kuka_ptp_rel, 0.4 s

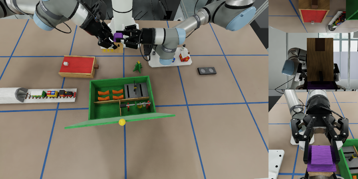R joints 30 -67 115 -54 119 -3, 330 -44 246, 0 65 -76, 100 -1 -1, 45. L joints -25 -124 -81 -204 -106 -197, 330 -24 290, 0 -100 -1, 100 0 0, 46. Camera 804 7 707, -41 7 -91, 6 100 5

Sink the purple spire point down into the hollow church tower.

R: GRIP(4.8)
L: PTP_REL {A1 0.08, A2 0.01, A3 -0.11, A4 0.11, A5 0.05, A6 0.06}
L: GRIP(6.7)
